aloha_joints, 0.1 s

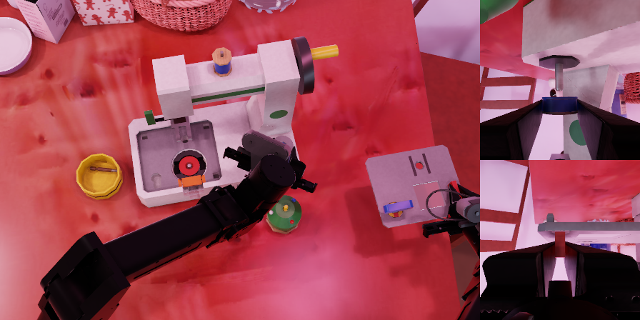R joints -45 63 37 -18 -43 -34, 287 -417 170, 85 14 -51, -16 99 0, 8. L joints -55 125 88 2 -25 -15, 398 -133 112, 77 -37 -51, 44 90 1, 39. Camera -13 -43 1106, 36 -1 -93, -3 -100 0
[-0.964, 2.177, 1.543, 0.036, -0.432, -0.263, 0.45, -0.788, 1.092, 0.640, -0.310, -0.756, -0.585, 0.09]

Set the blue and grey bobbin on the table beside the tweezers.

[-0.968, 2.092, 1.518, -0.100, -0.383, -0.193, 0.33, -0.788, 1.092, 0.640, -0.310, -0.756, -0.585, 0.00]
